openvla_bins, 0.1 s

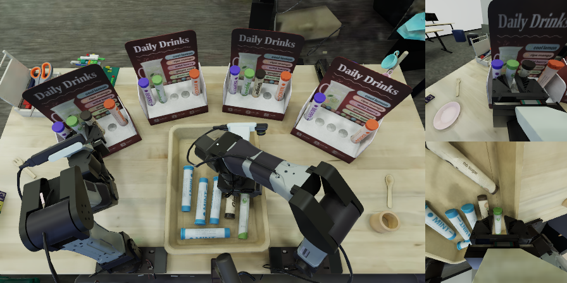R 99 162 807, 29 48 83, 94 -1 -33, 35. L -417 -38 825, -51 -71 48, 86 -46 22, 27. Camera 844, -2 -43 -90

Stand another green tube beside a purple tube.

128 128 128 128 128 128 96 128 128 128 128 128 128 29
